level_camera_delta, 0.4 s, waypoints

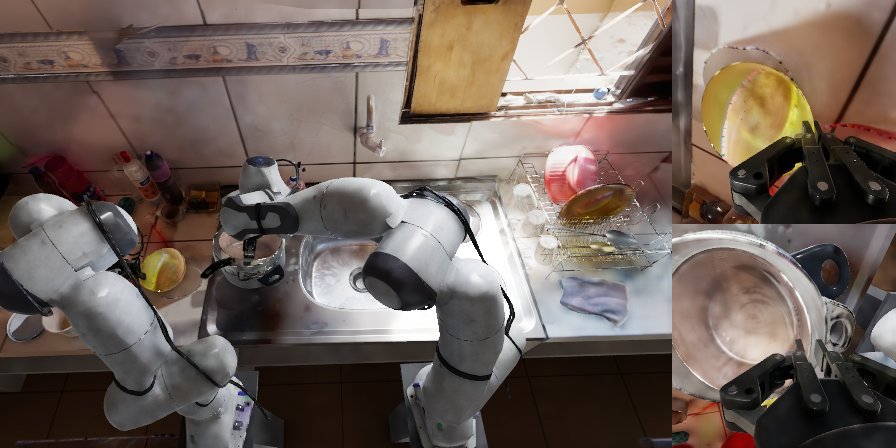R -277 985 494, -26 93 -27, 15 -24 -96, 18. L -648 1111 497, 32 94 10, -90 33 -28, 5. Camera 1152, -2 85 53, 100 2 0

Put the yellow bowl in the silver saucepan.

R502502500498500501514 L498459500497499501495
